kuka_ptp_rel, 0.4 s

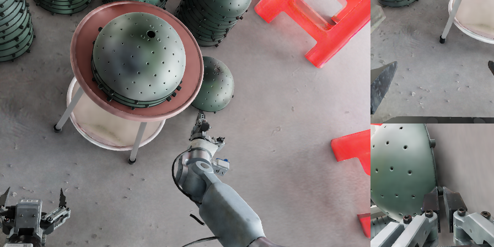R joints -58 82 8 51 126 28 -20, 542 -294 30, 84 -34 -42, -39 16 -91, 8. L joints 114 -74 -30 -122 -12 15 -2, 303 216 215, 80 -11 -59, -12 -99 2, 101. Camera 163 179 1028, 30 -36 -88, -15 -93 33

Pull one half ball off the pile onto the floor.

R: PTP_REL {A1 0.75, A2 -0.39, A3 -1.78, A4 -1.18, A5 2.33, A6 0.55, A7 -1.03}
R: GRIP(23.1)
